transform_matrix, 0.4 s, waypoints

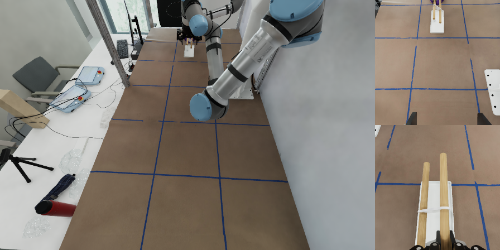R 450 -574 169, 1 42 -91, 100 -1 1, 16. L 411 101 437, -1 -42 -91, -100 2 0, 87. Camera 380 1056 917, 3 -57 -82, -100 -4 -1
right matrix: 0.005 1.000 0.013 0.450 0.906 -0.010 0.422 -0.574 0.422 0.010 -0.906 0.169; gripper: 0.016
left matrix: -0.012 -1.000 -0.010 0.411 -0.907 0.015 -0.420 0.101 0.420 0.004 -0.907 0.437; gripper: 0.087

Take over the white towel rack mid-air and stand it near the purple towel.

right matrix: 0.006 1.000 0.011 0.450 0.906 -0.010 0.423 -0.576 0.423 0.008 -0.906 0.147; gripper: 0.000
left matrix: -0.011 -1.000 -0.010 0.411 -0.907 0.015 -0.420 0.101 0.420 0.004 -0.907 0.437
